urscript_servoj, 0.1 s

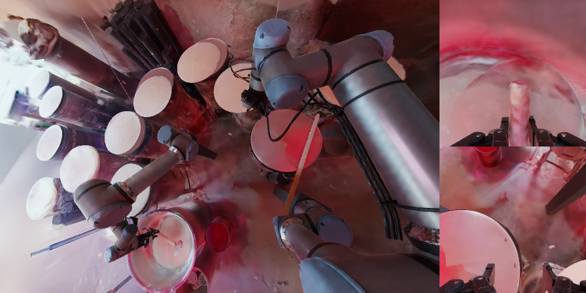R joints 131 -81 86 -89 -82 51, 292 22 1048, -16 2 -99, 16 99 0, 61. L joints -94 -38 80 -130 -80 -105, -726 325 665, 3 -18 -98, 98 19 0, 26. Camera 46 -82 1595, 6 30 -95, 48 -84 -24
servoj([2.2869, -1.4083, 1.4937, -1.5463, -1.4389, 0.8818]) # right
rq_move(76) # right
servoj([-1.6472, -0.6555, 1.3963, -2.2656, -1.4035, -1.8295]) # left
rq_move(179) # left

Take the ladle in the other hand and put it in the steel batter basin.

rq_move(77) # right
servoj([-1.6542, -0.5231, 1.2928, -2.3088, -1.4002, -1.7445]) # left
rq_move(255) # left
